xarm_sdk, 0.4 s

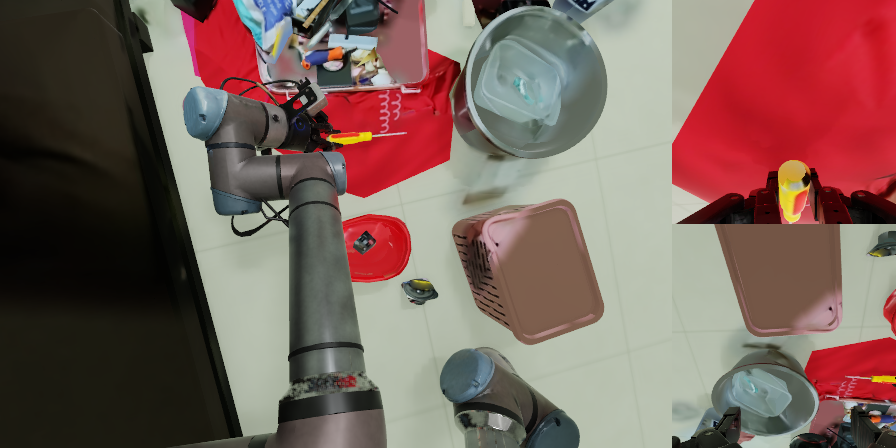R 371 -283 413, 49 -4 -87, 3 100 -3, 87. L 684 70 28, -5 -72 -70, 100 -7 0, 26. Camera 521 153 654, -6 -7 -100, -20 -98 8
right.set_servo_cartesian([371.0, -282.9, 412.8, -177.9, 29.5, 179.4])
right.set_gripper_position(846)
left.set_servo_cartesian([683.9, 70.2, 27.9, -180.0, 46.0, 85.7])
left.set_gripper_position(252)

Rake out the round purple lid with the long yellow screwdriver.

right.set_servo_cartesian([371.1, -282.9, 412.9, -177.9, 29.5, 179.4])
left.set_servo_cartesian([682.9, 68.9, 20.3, -179.9, 46.0, 85.7])
left.set_gripper_position(2)
